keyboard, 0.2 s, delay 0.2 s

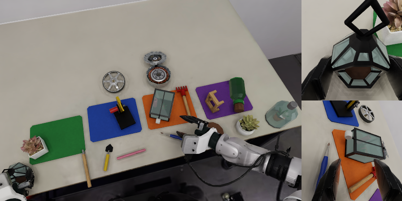R 97 636 262, -75 36 56, 17 -71 68, 50. L -403 684 119, -34 50 79, 92 0 40, 64. Camera 712, 0 88 48, 100 0 0

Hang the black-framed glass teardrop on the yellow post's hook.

L> r2 x41
